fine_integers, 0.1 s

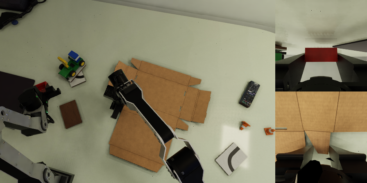R 357 156 14, 5 40 -92, -99 11 -1, 30. L 336 498 34, 68 54 -49, -62 78 0, 55. Camera 155 0 771, 34 9 -94, 24 -97 -1
35666,15597,1376,-18758,20853,3835,2951,33584,49790,3387,-6997,19870,4055,5473

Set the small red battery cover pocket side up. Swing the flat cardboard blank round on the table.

34776,15544,1494,-19397,20287,4063,1874,33567,49792,3382,-7014,19882,4051,3876
